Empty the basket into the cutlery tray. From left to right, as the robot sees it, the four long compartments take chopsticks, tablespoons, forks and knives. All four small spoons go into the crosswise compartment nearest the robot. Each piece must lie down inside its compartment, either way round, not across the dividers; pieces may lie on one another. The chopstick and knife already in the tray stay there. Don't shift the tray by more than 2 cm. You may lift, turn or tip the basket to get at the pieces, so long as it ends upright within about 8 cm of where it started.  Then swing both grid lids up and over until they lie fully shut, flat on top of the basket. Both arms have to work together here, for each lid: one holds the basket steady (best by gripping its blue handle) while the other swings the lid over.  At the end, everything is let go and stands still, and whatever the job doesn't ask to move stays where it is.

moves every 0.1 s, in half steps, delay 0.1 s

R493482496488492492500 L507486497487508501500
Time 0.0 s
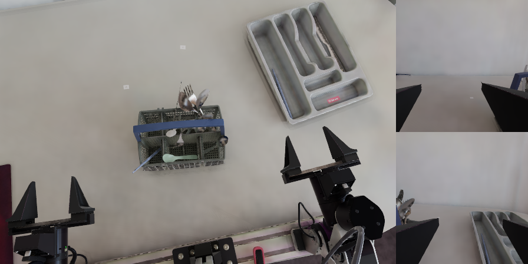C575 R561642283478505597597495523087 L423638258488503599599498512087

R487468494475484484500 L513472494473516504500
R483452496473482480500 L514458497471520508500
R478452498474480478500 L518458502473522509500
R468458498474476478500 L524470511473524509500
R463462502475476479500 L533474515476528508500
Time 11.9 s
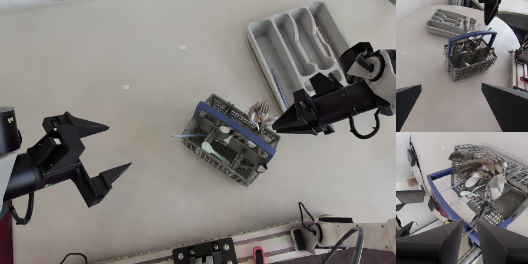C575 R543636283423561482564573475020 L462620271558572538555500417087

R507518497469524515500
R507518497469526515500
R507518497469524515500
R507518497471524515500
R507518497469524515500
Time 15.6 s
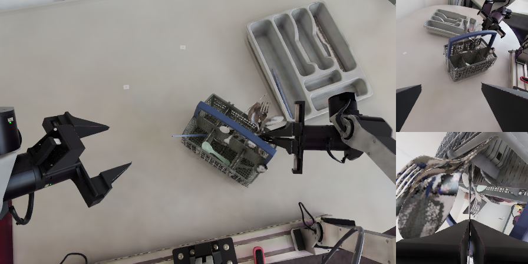C575 R536640282402518506502539408002 L462620271558572538555500417087

R507408493498496499499
R501402479506496494499
R488396485510492492499
R478396500504490491499
R484434506504492493499
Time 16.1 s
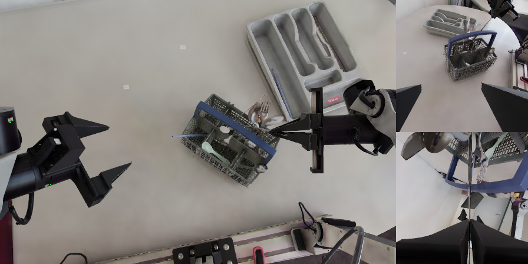C575 R535618280402521500508537407002 L462620271558572538555500417087

R495470504507498497499
R500496500
hold
hold
hold
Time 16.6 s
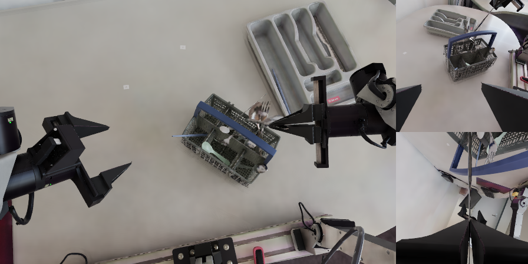C575 R534614281402522499510540409002 L462620271558572538555500417087

hold
R504470491509504487499
R508440481519508474499
R514428485534508470499
R522438495537506469499
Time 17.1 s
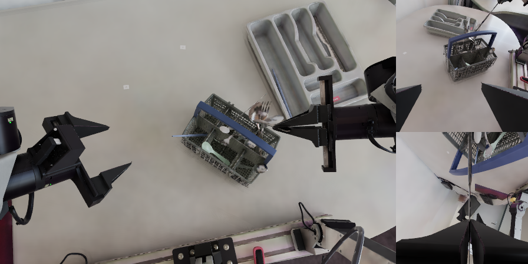C575 R535608278407536506512545411002 L462620271558572538555500417087

R533468515532502468499
R542486527530500469499
R549508541523500472499
R553522551522496474499
R542524542515498481499
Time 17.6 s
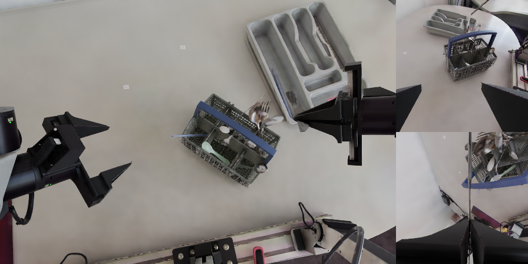C575 R544607283419557516528560426002 L462620271558572538555500417087

R539528542510496485499
R544534545514492483499
R549540553515494481499
R532526535508498488499
R532524535509494489499
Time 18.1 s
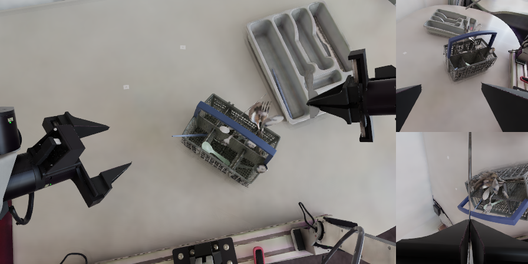C575 R553615292427566518540562433002 L462620271558572538555500417087

R539532542513490484499
R550542551512490482499
R534530539508494488499
R534528539508494488499
R541534543511488486499
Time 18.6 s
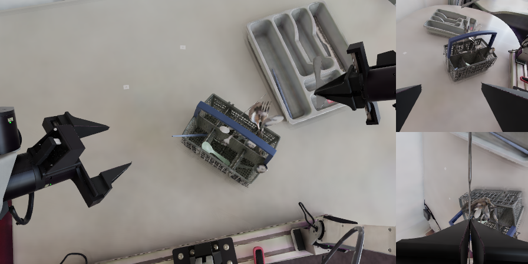C575 R561623300434573518554562443002 L462620271558572538555500417087

R550540551514486483499
R535530537507492490499
R535526537507492490499
R543532544511486483499
R550538551512484482499
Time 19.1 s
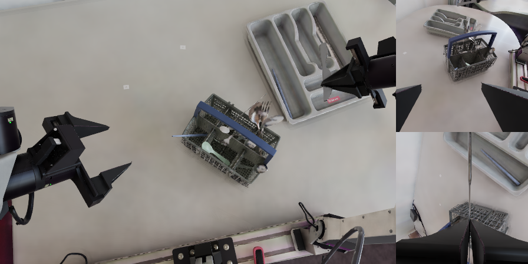C575 R571631309442580517568559455002 L462620271558572538555500417087

R549542553509484482499
R552540553509482482499
R548538550511482483499
R550538551508484484499
R550540551509482482499
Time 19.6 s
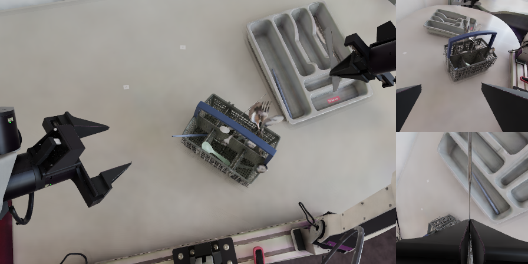C575 R582640320452587515582550473002 L462620271558572538555500417087

R548538550508482484499
R548538550508484484499
R550538551509482482499
R549538549509482482499
R549540549508484484499
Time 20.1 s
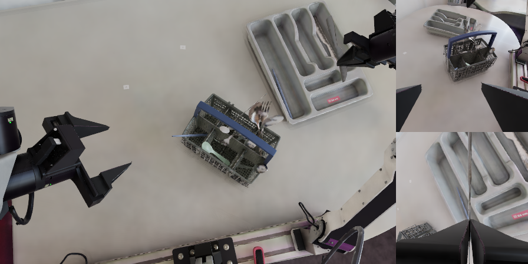C575 R593650331464592515592538491002 L462620271558572538555500417087

R551542550510484485499
R548540548510484485499
R533528533507490490499
R526524526505492492499
R525522524507492490499
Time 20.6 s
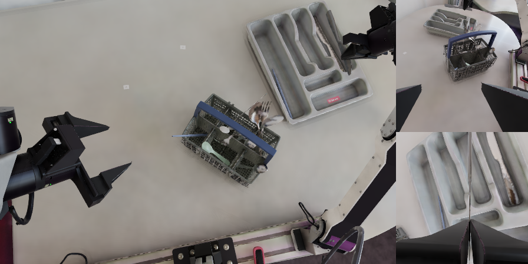C575 R601658340472595515596528504002 L462620271558572538555500417087

R525520524507492490499
R523518520504494493499
R519516515503496495499
R518512512503496495499
R516510513503496495499
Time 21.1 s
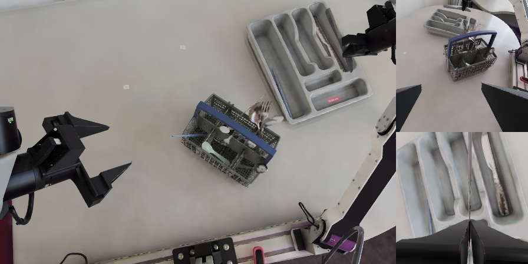C575 R605663343476596517597522511002 L462620271558572538555500417087

R516510513505496496499
R514508511505496496499
R515508510
R510506507
R508504503
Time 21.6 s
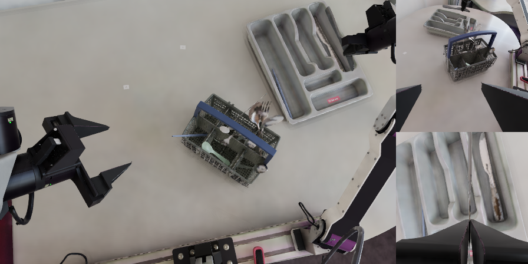C575 R607664345478596518597520514002 L462620271558572538555500417087

R506500502
R507500500
R507500500
R506500502
hold
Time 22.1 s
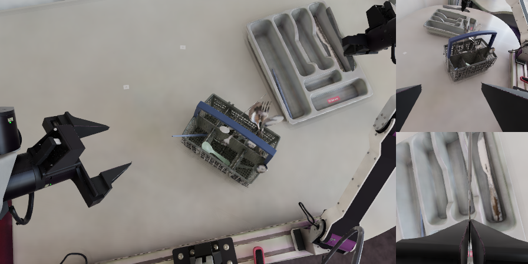C575 R607664346478596519597520514002 L462620271558572538555500417087

hold
hold
hold
R509524515503492492499
R519546534507484485499
R513548535506486487499
